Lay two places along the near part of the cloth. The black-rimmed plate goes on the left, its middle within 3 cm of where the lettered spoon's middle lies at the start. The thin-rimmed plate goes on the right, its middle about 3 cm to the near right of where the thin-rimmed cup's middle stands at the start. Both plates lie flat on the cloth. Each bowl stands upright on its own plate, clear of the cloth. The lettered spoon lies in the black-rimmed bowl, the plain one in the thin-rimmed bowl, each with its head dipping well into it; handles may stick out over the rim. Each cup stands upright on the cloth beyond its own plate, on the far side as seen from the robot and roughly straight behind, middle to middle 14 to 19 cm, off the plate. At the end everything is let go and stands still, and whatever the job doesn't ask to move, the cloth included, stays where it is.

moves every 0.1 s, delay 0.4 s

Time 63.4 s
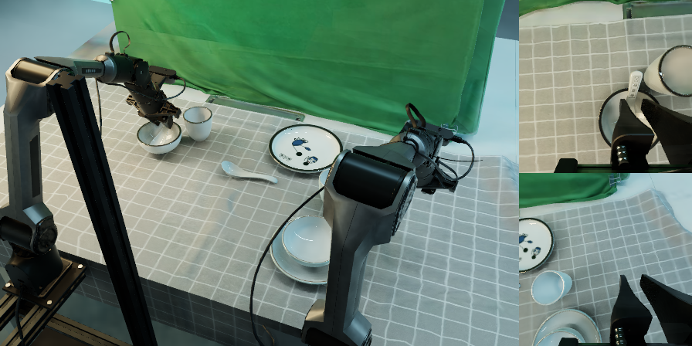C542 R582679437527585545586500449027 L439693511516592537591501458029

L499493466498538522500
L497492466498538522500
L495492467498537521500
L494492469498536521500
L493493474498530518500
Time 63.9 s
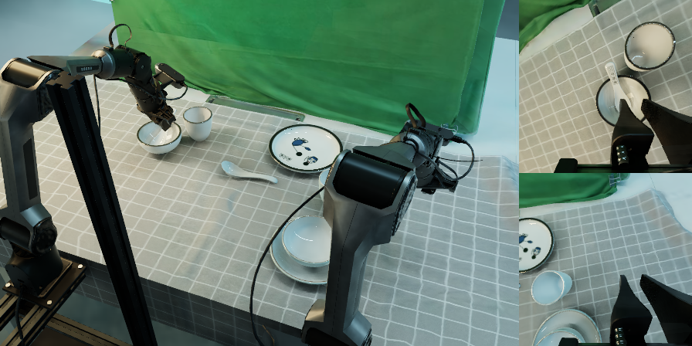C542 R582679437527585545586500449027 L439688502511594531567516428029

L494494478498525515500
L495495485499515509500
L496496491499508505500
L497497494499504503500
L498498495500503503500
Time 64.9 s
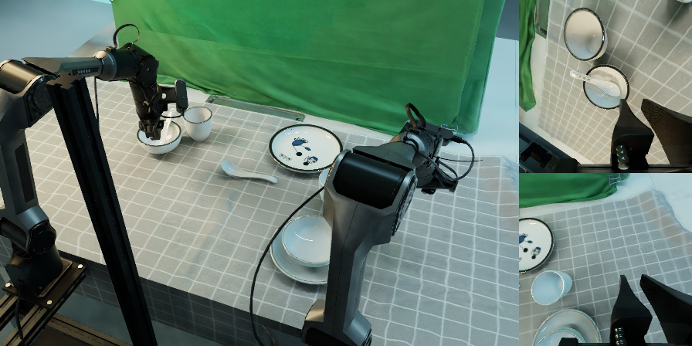C542 R582679437527585545586500449027 L438685490498597525513525404029

hold
hold
hold
hold
L500508502
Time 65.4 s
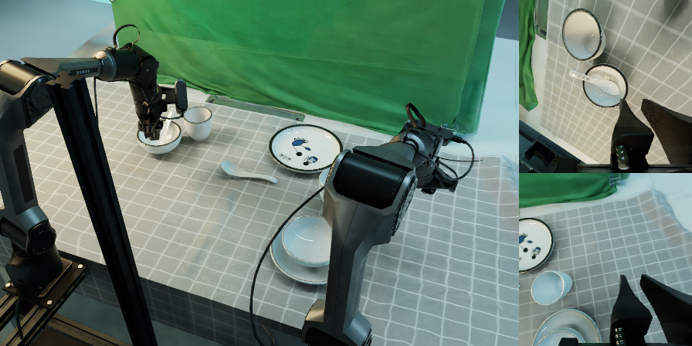C542 R582679437527585545586500449027 L437684489497597525511525404029

L500517504
L501529508
L501537511
L500540512
L500539513
L499526511
L499515508501498498500
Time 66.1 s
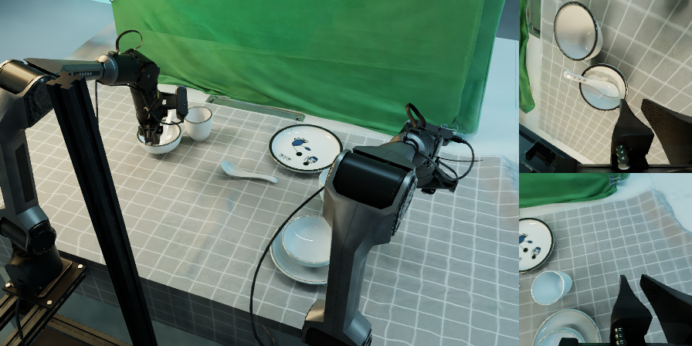C542 R582679437527585545586500449027 L437688489496597525510525404029

L499506506
L499504505
L499503504
L500503503
L500503502500498499471
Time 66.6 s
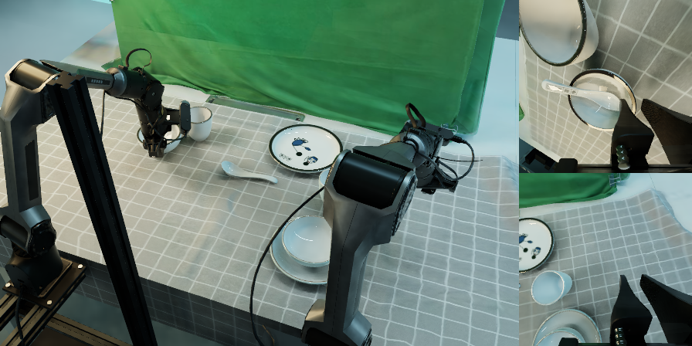C542 R582679437527585545586500449027 L437700491497597525508525404029

L500502502500498500471
L500501501500499500485
L500500501500499500492
L500500500499500500492
L500500500500500500492
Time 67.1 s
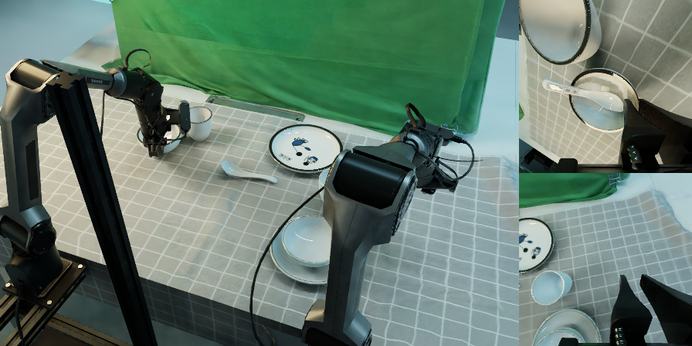C542 R582679437527585545586500449027 L437701492497597525509526404012

L500491501
L500481500
L500472500
L501463501
L502469502
L502478502
L502486501
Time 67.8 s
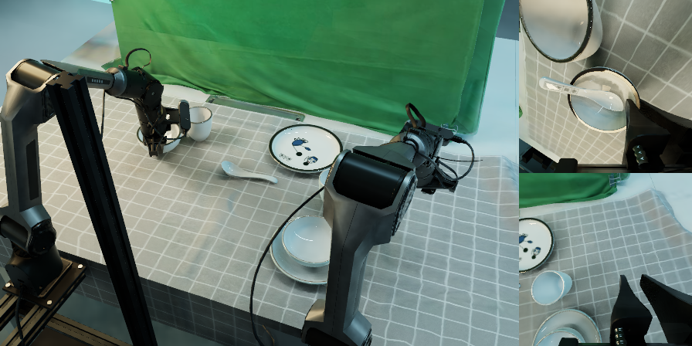C542 R582679437527585545586500449027 L437700492496597524511525404009

L502489501
L502489502
L502489502
L502490502
L502494501
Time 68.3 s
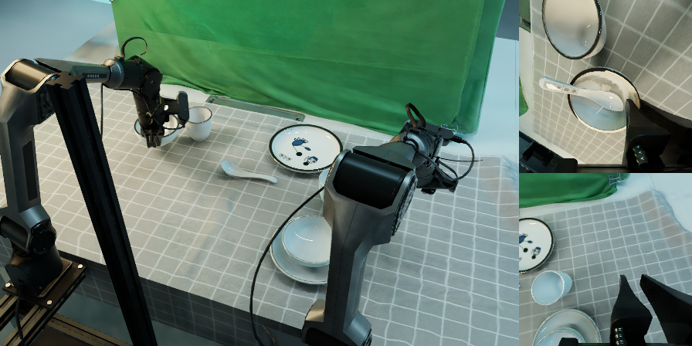C542 R582679437527585545586500449027 L436694492495597523511524403009

L501497501
hold
hold
hold
hold
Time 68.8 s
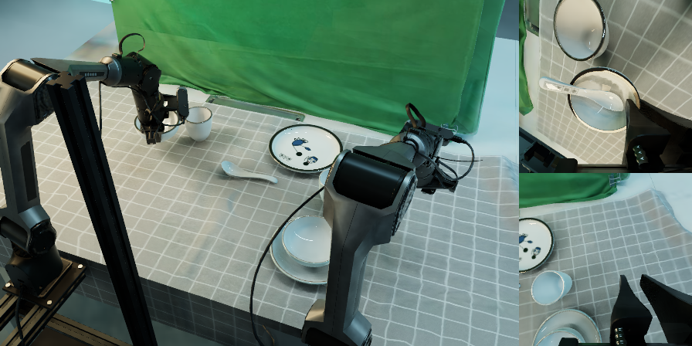C542 R582679437527585545586500449027 L437691492496597525511525404009

R497505506499501506500 L492497493500496500492
R493510513499503511500 L484494486501492499492
R482517527498504521500 L470490475502485499492
R473522536497504528500 L460490467502479499492
R463522545498503534500 L452487463503475499492
R457520550499501537500 L448485460503474498492
R453514553502499538500 L446484458503473499492
R451508553504498538500 L445485457503473499492
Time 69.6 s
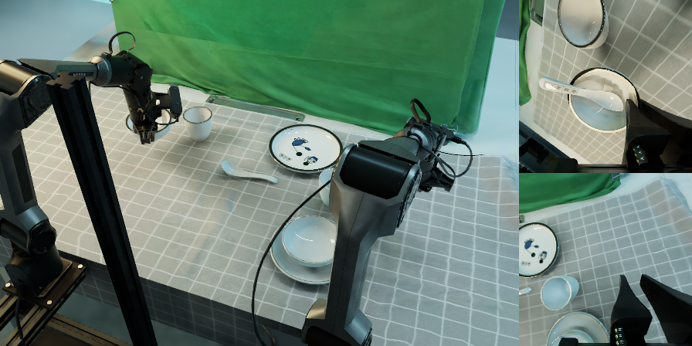C542 R580682443517588543583511445027 L432687487496596526520527406009

R452501551507497537500 L448486459503473499492
R454495549509496536500 L450487460503475499492
R463492539509496529500 L458490467502479500492
R471490530509496523500 L465493472501483501492
R482492517506497513500 L478498483500489501492
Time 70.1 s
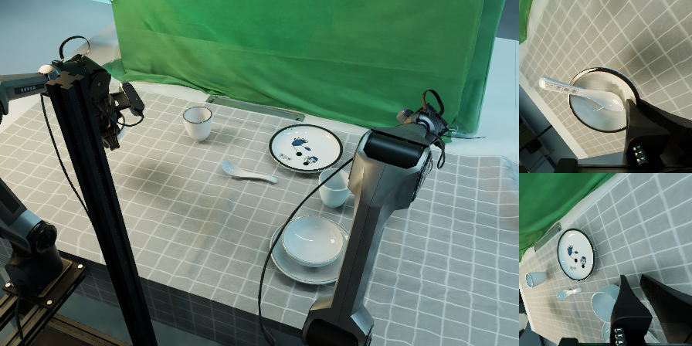C542 R564689464475586545567549444027 L412679471490595530553531421009

R490494508504497507500 L488502491499494502492
R494496502502497503500 L494504496499498502492
R495497500501497502500 L495505498
R496498500501498502500 L496505498
R496498500 L496505498
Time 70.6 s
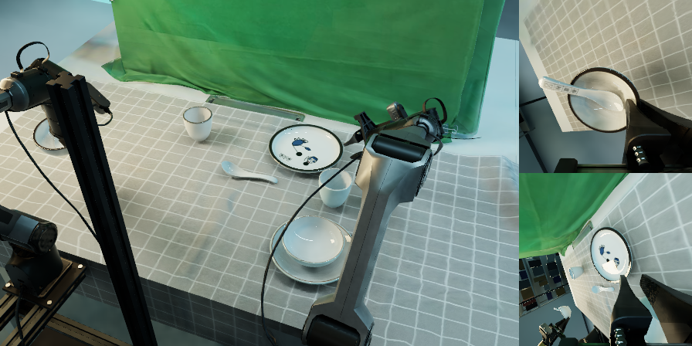C542 R553688478450569553548573451027 L399673461485594531571532437009

R497498500 L497504499
R498499500 L498502500
hold
hold
hold
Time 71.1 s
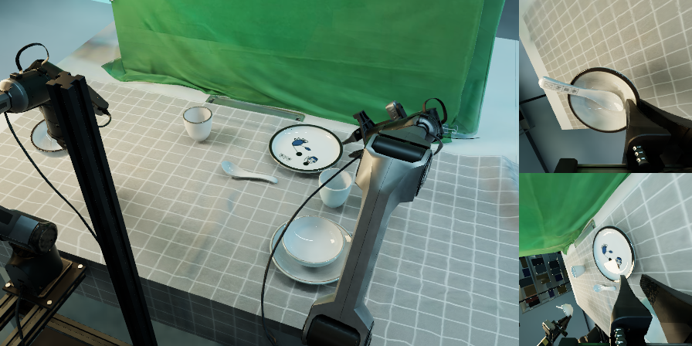C542 R552687478448567553548574452027 L398674460483594530571532438009

hold
R497510504
R493520507
R488534512
R485543516499500500500
R482545520
R480541523
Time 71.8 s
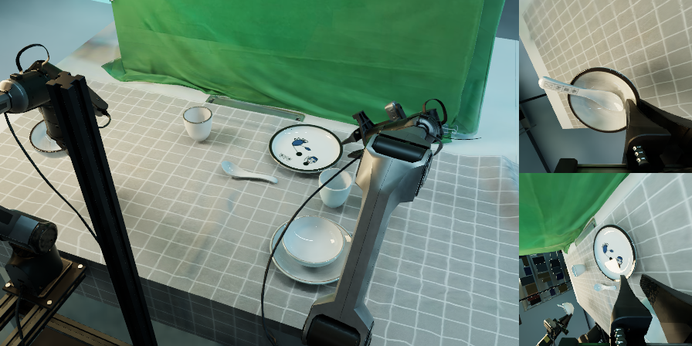C542 R551688478446566552547575453027 L397674460483594530571533438009

R488524518
R495509511502502498500
R501501505502502498500
R505499504502503498500
R504500502
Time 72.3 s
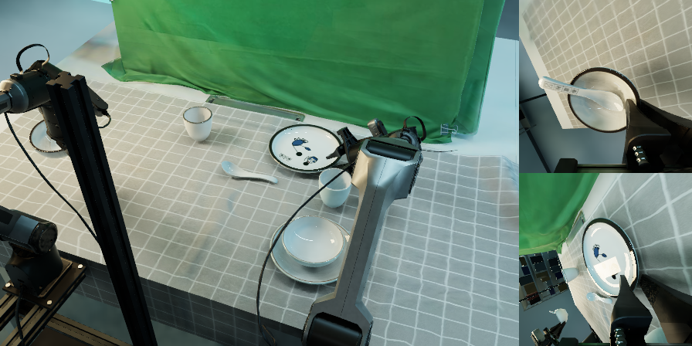C542 R543705484445567550547574452027 L397674460483594530571533438009

R504500501
R503500500500501499473
R502499500500500500473
R501498500500500500486
R501499500500500500491
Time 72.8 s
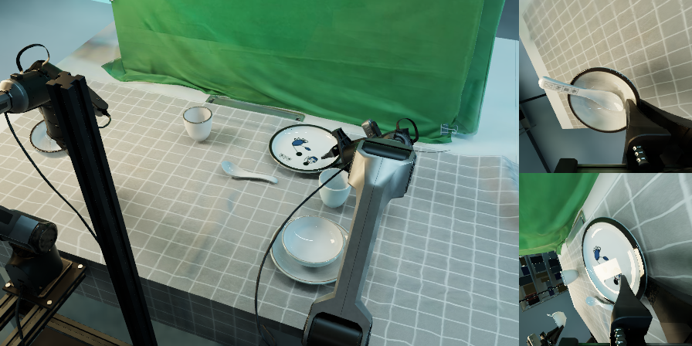C542 R542706486446566551547575453027 L397674460483594530571533438009

R501499500500500500491
R501499500500500500491
R501489500
R501480499
R500471499
R500465500
R500472501
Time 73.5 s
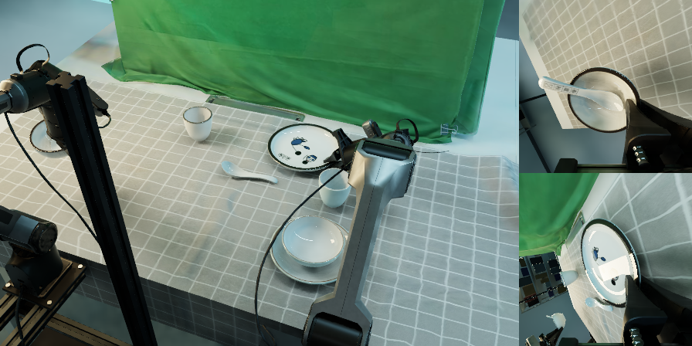C542 R542706486446566552547575453010 L397674460483594530571533438009

R499478502
R498485502
R498488502
R498490502
R499492502
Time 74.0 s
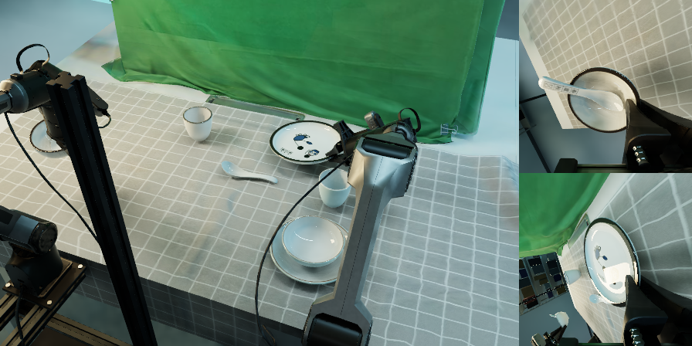C542 R543700486447568551548573451009 L397674460483594530571533438009

R500496501
hold
hold
hold
hold
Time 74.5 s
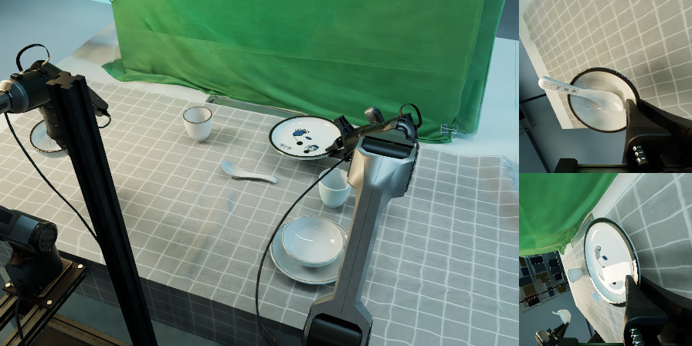C542 R543697486446567551548574453009 L397674460483594530571533438009

R495489500
R490479499
R476465496500497500492
R464457492499495500492
R444462488499492500492
R431470485499491500492
R423487483498490500492
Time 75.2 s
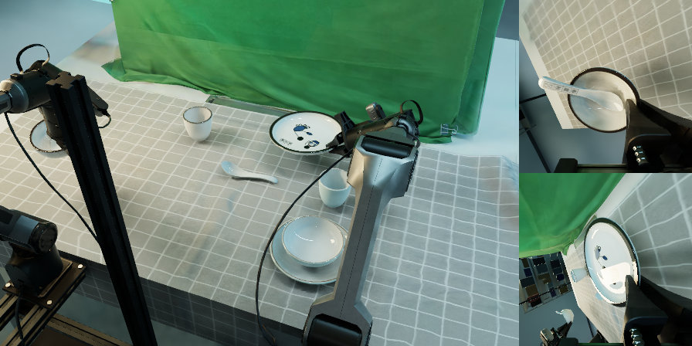C542 R542692486447566553546575453009 L397674460483594530571533438009

R421499483498491499492
R423506485498491499492
R425507487500493498492
R425505488500493499492
R425503488501493499492
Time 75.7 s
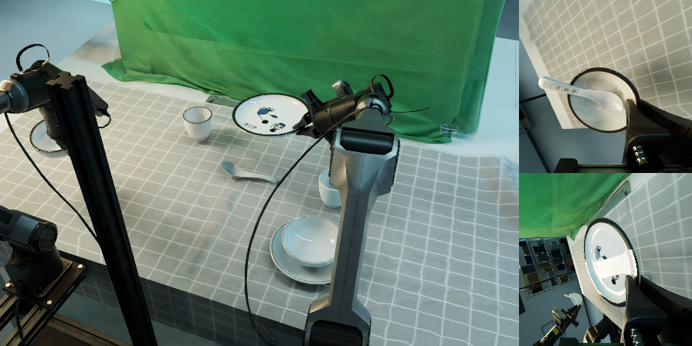C542 R518677482440565546550576459009 L397674460483594530571533438009

R425502488501494500492
R425502488501494500492
R429507490501494499492
R433512491501494499492
R450530496501496499492
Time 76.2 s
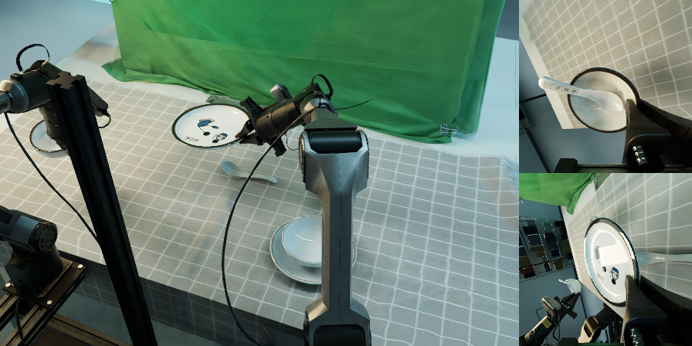C542 R486678475434566536557575466009 L397674460483594530571533438009

R466546499
R485556504
R495561505
R500552504
R500542503
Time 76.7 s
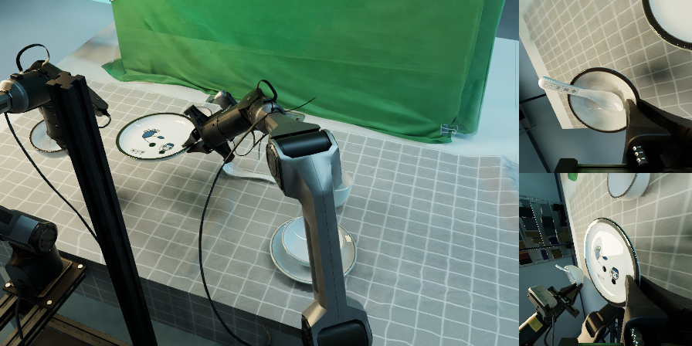C542 R458681469429565528559576472009 L397674460483594530571533438009

R500532502
R500528501
R500521499
R500517498
R500513498
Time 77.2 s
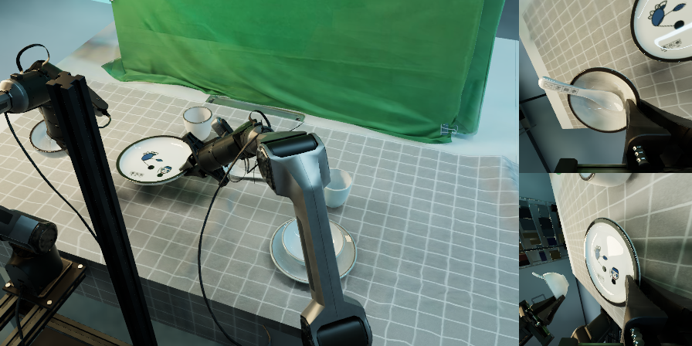C542 R455698470430565530558576472009 L397674460483594530571533438009

R501511498
R501511498
R500511498
R500510498
R501507498
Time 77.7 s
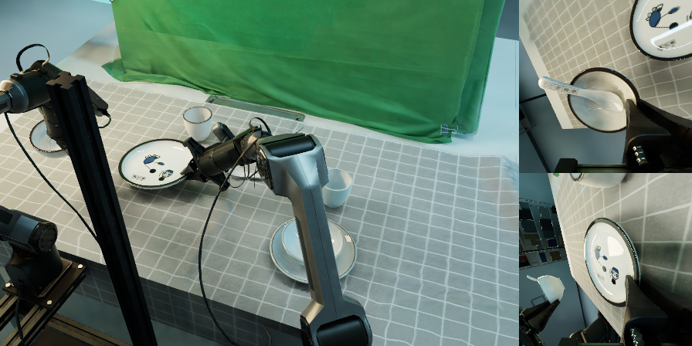C542 R456702471430564531558577472009 L397674460483594530571533438009

R500503498
hold
hold
hold
hold
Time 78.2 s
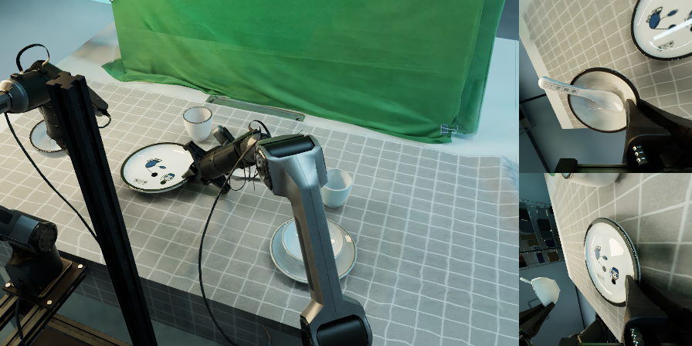C542 R456704471431566531559575472009 L397674460483594530571533438009

hold
R507492497500499500519 L508500501499505500492
R515484494500499500519 L516500502499510501492
R525473495502498498515 L528500505499519501492
R535468498503498497500 L538498507499525501492
R549463503505498493500 L545496509499530501492
R560462505506498490500 L549496509499532501492
R570468504505500486500 L550496508499533501492
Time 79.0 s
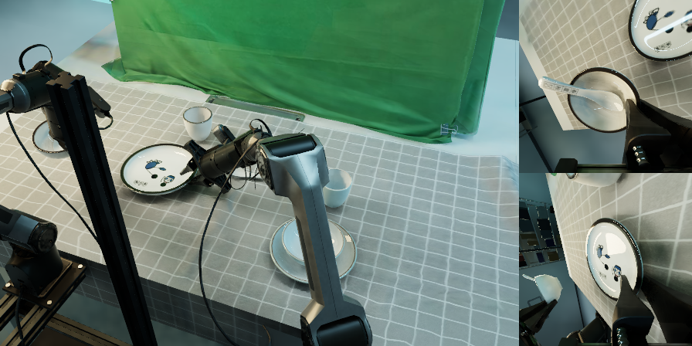C542 R457701470431565531559576473026 L399675460483594529568532434009

R577473504504502483500 L551497508498533500492
R581482504504504481500 L550499507498532500492
R584489503503506479500 L549502507498531500492
R585500502502507479500 L544516505497526501492
R586507500501508478500 L539529505496520501492
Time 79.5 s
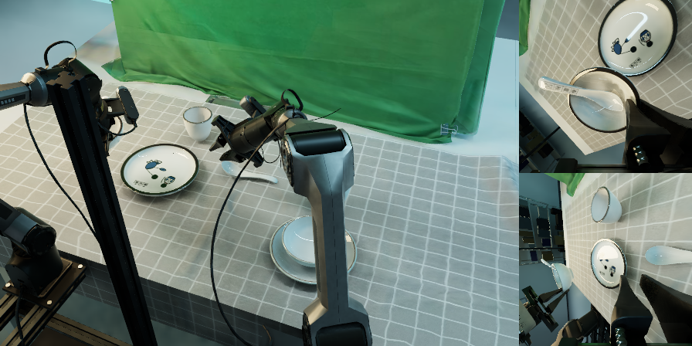C542 R478684473438569537568571482027 L416675463493595531535532412009

R587511495500509478500 L530540503496512502492
R587512490499509478500 L523545502496507501492
R588510487500510478500 L515540499497503501492
R589507486500510478500 L509533498497501501492
R588504482500510478500 L506524498
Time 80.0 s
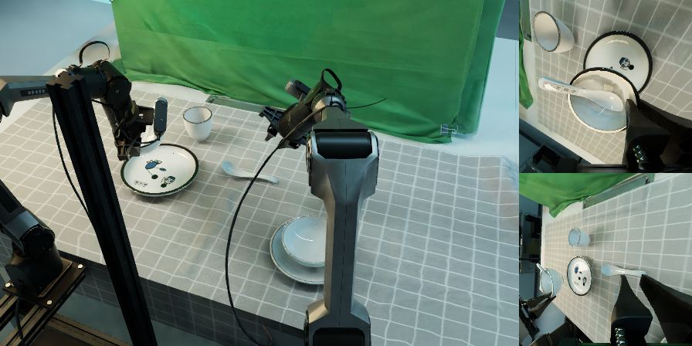C542 R511680474462580546583551480027 L432682466500596527500527404009

R587501479500509478500 L504520499
R584498474500509478500 L502512498
R581497472500508479500 L502506498
R567496475500507482500 L502501497
R554497478500505485500 L501500497
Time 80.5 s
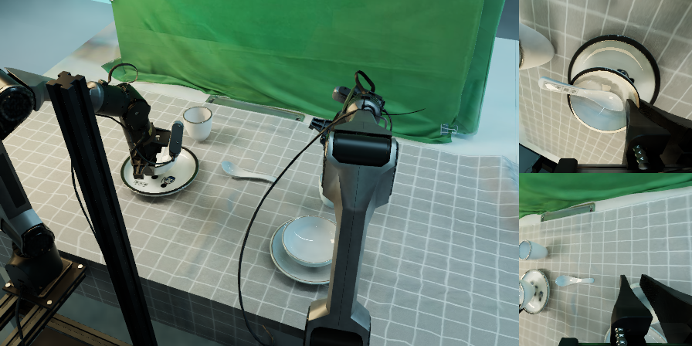C542 R545681469491587549592526470027 L437696467500597522497522403009

R532499486500503491540 L501500497
R518501493500502495540 L501500497
R509502497499501497540 L501500498
R506502498499501498540
R506502498500501499527
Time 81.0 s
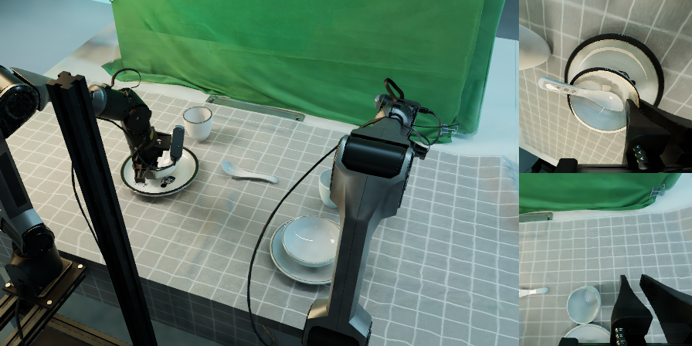C542 R571679460516586549593504462034 L437699467500597523496523403009

R505502498500501499512
R504502499
R503502499
R502501499
hold
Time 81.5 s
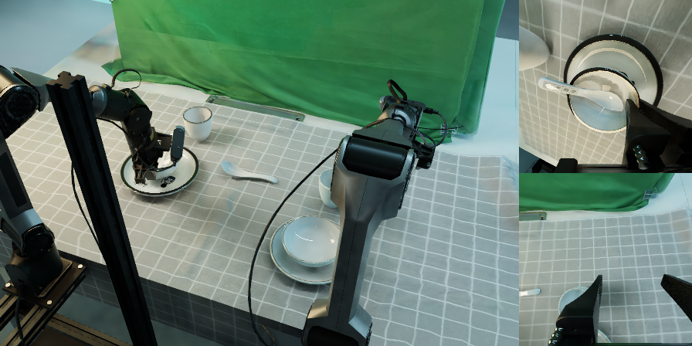C542 R574679459519586548593501462098 L437699467500597523496523403009

hold
hold
hold
hold
L500488497500500500520
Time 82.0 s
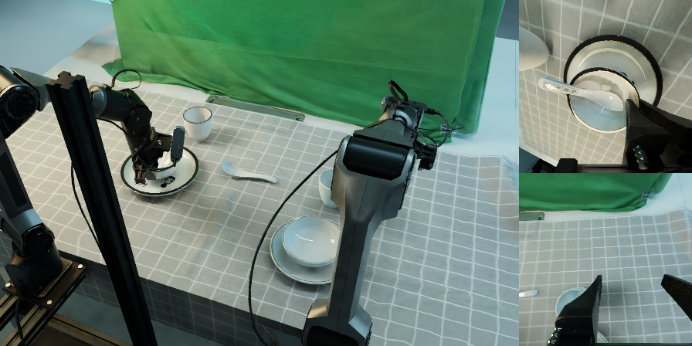C542 R574679458520585548592501462099 L437699466500597523496523403009

L500477495500500500520
L511473498498501498515
L522475501495502497500
L546483509492506492500
L564492514489509490500
L577500516488512487500
L583503515487513485500
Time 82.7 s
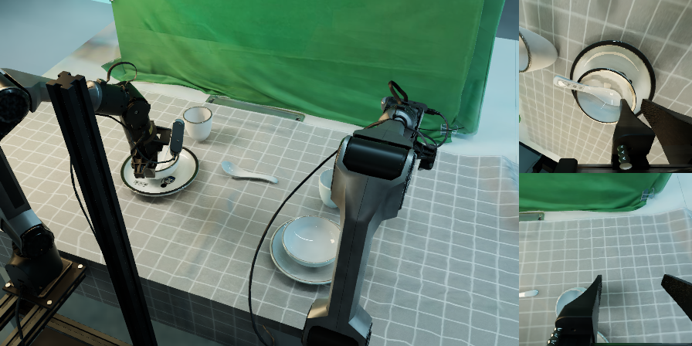C542 R574679458520585548592501462099 L439693466501597523496523403028

L583505514488514483507
L583506513489514483507
L569507510491513485507
L555507507493511488500
L532505503495507493500
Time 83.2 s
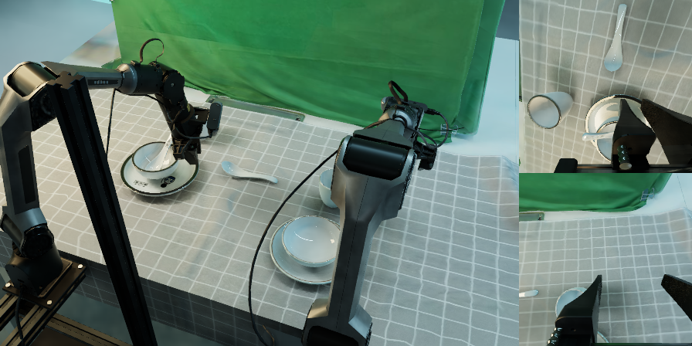C542 R574679458520585548592501462099 L466690473520597509487512402029

L515502500497504497500
L505501498498502499500
L502500498
L502500498
L502501498
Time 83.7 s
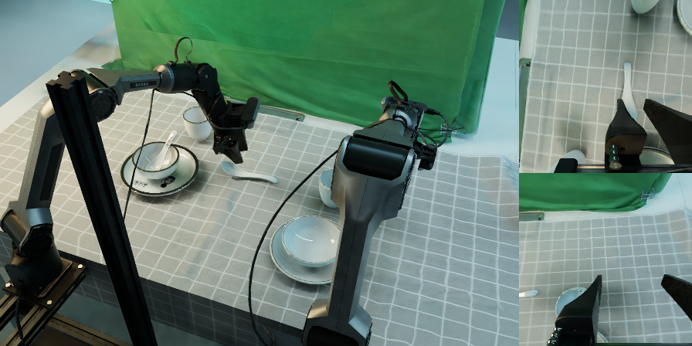C542 R574679458520585548592501462099 L490693477538593497475507403037

L501501499
hold
hold
hold
hold
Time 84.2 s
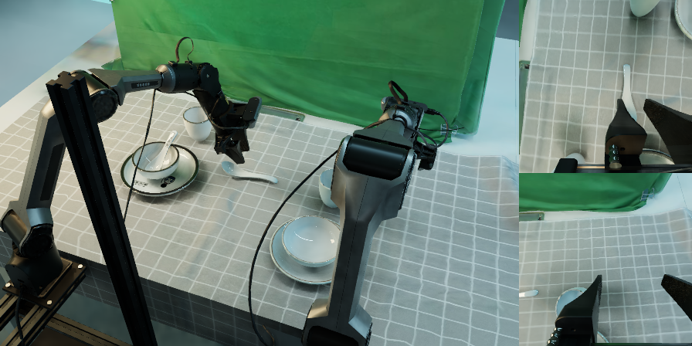C542 R574679458520585548592501462099 L491693477538592496475506403037

L504512499498500503500
L508525498496500505500
L511535496496500506500
L511539495497500505500
L509532497499499503500
L507524499
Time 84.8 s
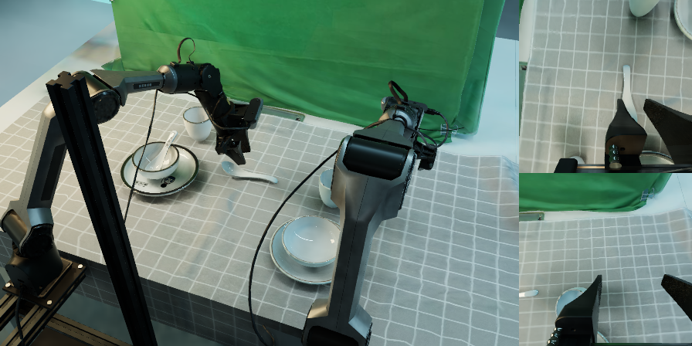C542 R574679458520585548592501462099 L492695477537593494474504404037

L506512502
L503505503
L502501502
L501500502
L501500502
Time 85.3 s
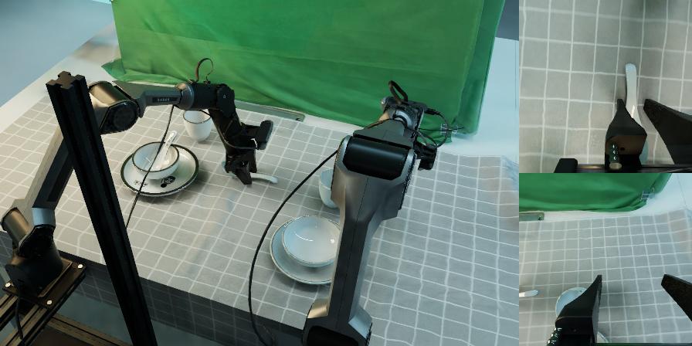C542 R574679458520585548592501462099 L495708474532594489473498404037

L501500502
L501500502501499500462
L500501501501500500462
L500500501500500501477
L499501500500500501482
L499500500500500500482
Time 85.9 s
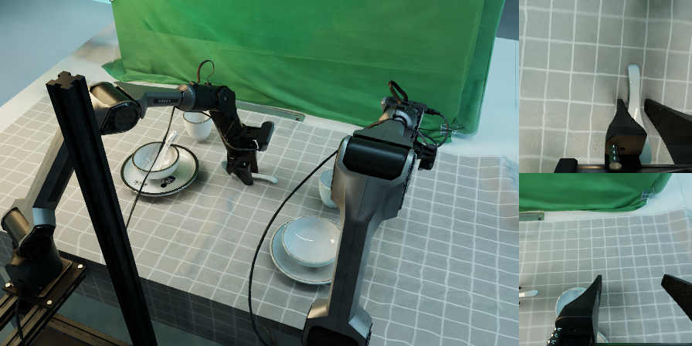C542 R574679458520585548592501462099 L496708475532594490474499404030

L499500499500501500482
L499491499
L499482499
L499472499
L499464499
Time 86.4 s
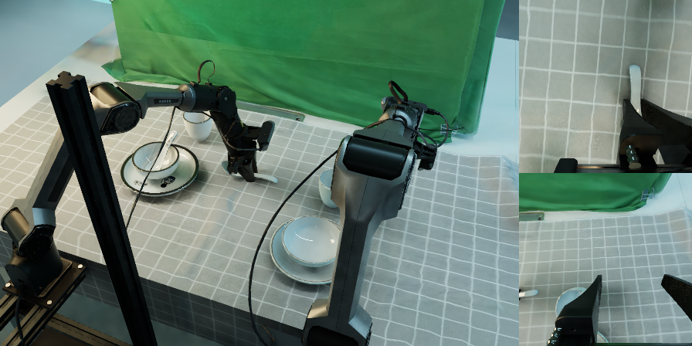C542 R574679458520585548592501462099 L496708475532594491474500403019

L500471500
L500482500
L499491500
L499495500
L500495500
L500495500
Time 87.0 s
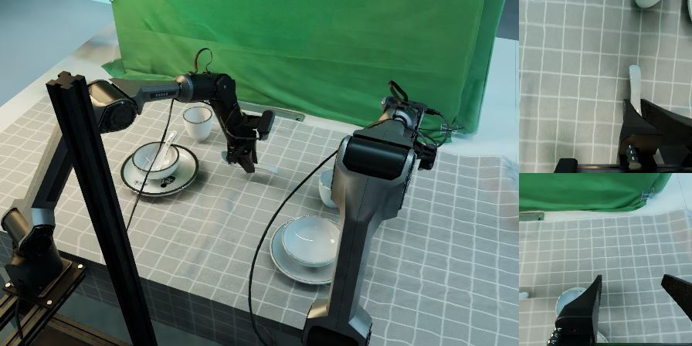C542 R574679458520585548592501462099 L496700475532594491473500404019

L500496500
L500497501
hold
hold
hold
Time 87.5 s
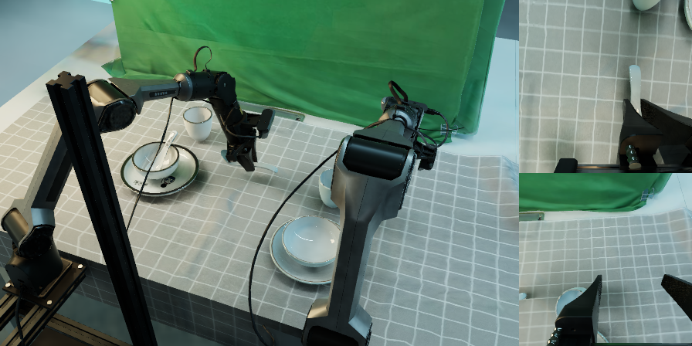C542 R574679458520585548592501462099 L496699475532594491473500404019

hold
L504494492499501498490
L509487485499503496490
L518477470498506493490
L525470457497508490490
L531469444496511488490
L534470437495513487490
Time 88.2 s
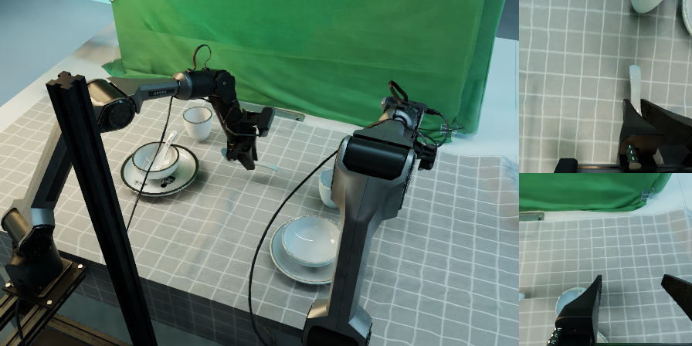C542 R574679458520585548592501462099 L496698475533594491473501404018

L537478433494514488490
L539484432493514488490
L541492431492515488490
L541497431492515489490
L542502432492515489490
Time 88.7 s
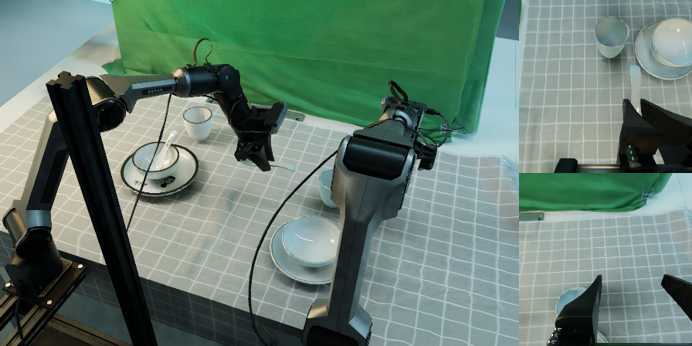C542 R574679458520585548592501462099 L507685457544588483462501408018

L543505433492515489490
L540513440493512491490
L536521446495509493490
L528528460497505495490
L522532470498502497490
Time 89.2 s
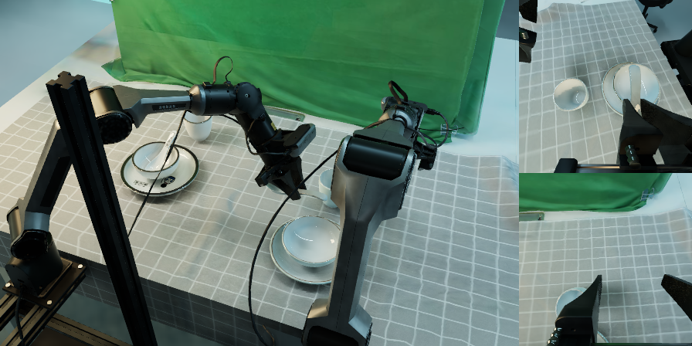C542 R574679458520585548592501462099 L522681430551578464443499418018

L514529483
L509525491
L505522496
L502524497
L501520497
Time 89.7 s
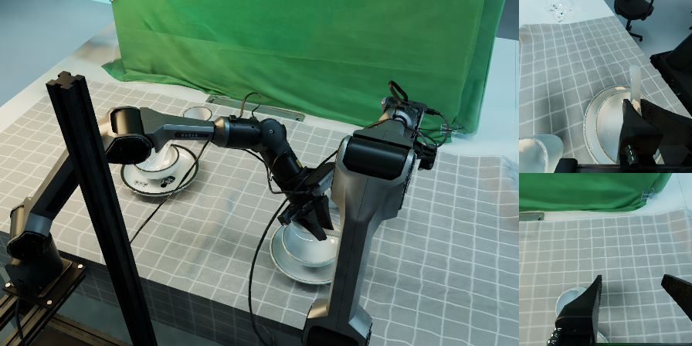C542 R574679458520585548592501462099 L534690411552572454435499424018

L500515497
L500510497
L500508497
L499508497
L499508497
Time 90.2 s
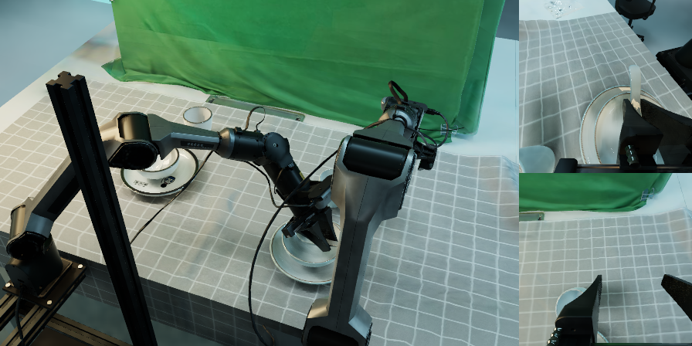C542 R574679458520585548592501462099 L536695410553571454435500424018

L499507497
L500505498
L500502499
hold
hold
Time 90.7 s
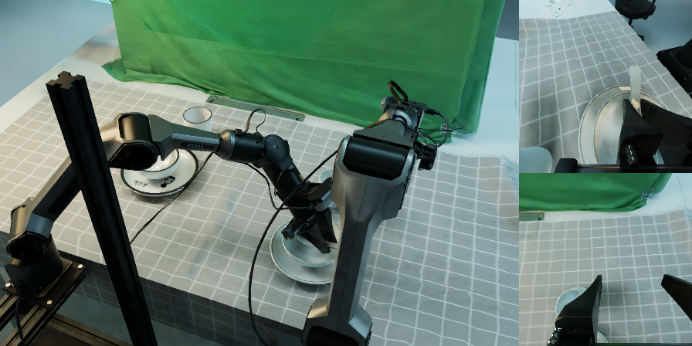C542 R574679458520585548592501462099 L535697410553571454435499424018

hold
L494492505500500500514
L489483509500501500511
L480472514500501499509
L474463518
L463457521
L455454522
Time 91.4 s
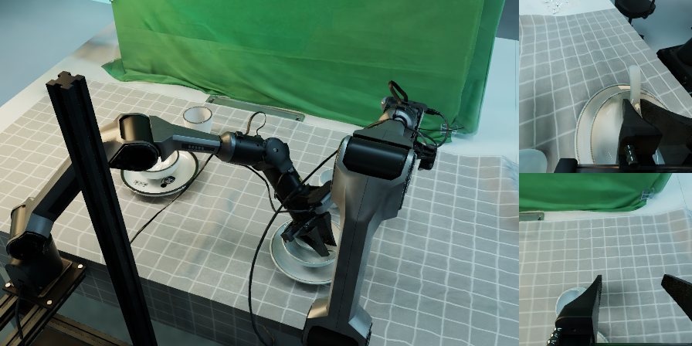C542 R574679458520585548592501462099 L535698409552571454435498424024

L458461519
L464469516501500501500
L478483510501501501540
L487492505501501502540
L493498503500501502540
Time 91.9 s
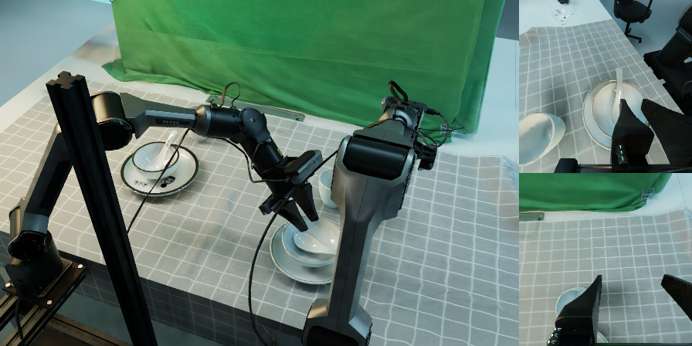C542 R574679458520585548592501462099 L523682416554570454435500424029

L495499503500500502536
L496498503500500501524
L496498503500500501509
L497498503
L498498502
